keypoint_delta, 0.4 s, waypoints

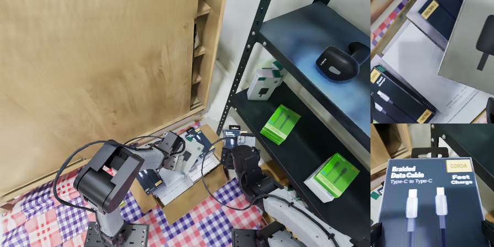R 204 730 302, 5 60 80, 100 0 -6, 83. L -67 878 310, 2 95 31, 97 6 -25, 98. Camera 1226, 2 87 49, 100 -2 0

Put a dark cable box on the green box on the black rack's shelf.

R592481493589502510534502460 L597517529500507459524494533
